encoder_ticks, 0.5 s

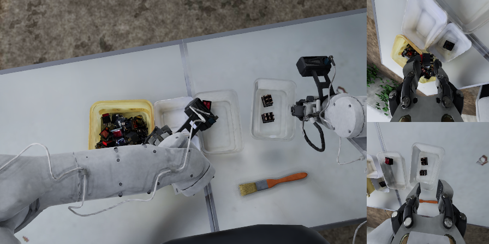R joints -68 -22 57 -108 -9 30 52, 402 -324 133, 37 16 -92, -5 -98 -20, 41. L joints 6 -81 20 -94 26 38 -71, 376 14 124, 35 10 -93, -77 -53 -35, 29. Camera 204 2 1078, 22 -4 -97, -18 -98 0
1269,1799,2700,820,1944,2387,2641,41,2114,1125,2275,981,2348,2479,1235,29

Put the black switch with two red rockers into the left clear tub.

1231,1848,2769,834,1983,2333,2660,41,2114,1018,2258,1097,2303,2428,1261,16
